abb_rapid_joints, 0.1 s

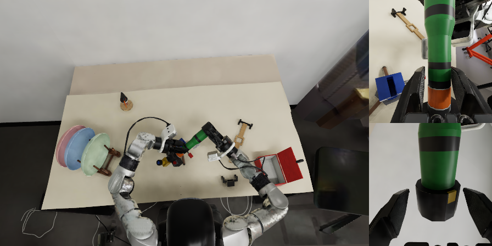R joints -44 -67 52 -2 -48 4 -36, 373 -98 228, 67 68 30, -56 20 81, 71. L joints -72 43 -40 22 -56 51 -60, 321 3 171, -4 -90 -44, -86 -19 47, 30. Camera 29 24 1023, 43 -3 -90, -3 -100 1
T_ROB_R: MoveAbsJ [-44.1,-67.2,52.2,-2.3,-47.6,4.4,-36.1], vmax, fine, tool0;
T_ROB_R: g_MoveTo 71.2;
T_ROB_L: MoveAbsJ [-72.0,43.1,-40.4,21.8,-55.9,51.2,-60.5], vmax, fine, tool0;
T_ROB_L: g_MoveTo 30.0;

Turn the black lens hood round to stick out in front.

T_ROB_R: MoveAbsJ [-43.7,-67.5,52.0,-2.2,-47.6,4.6,-36.6], vmax, fine, tool0;
T_ROB_R: g_MoveTo 72.5;
T_ROB_L: g_MoveTo 0.0;
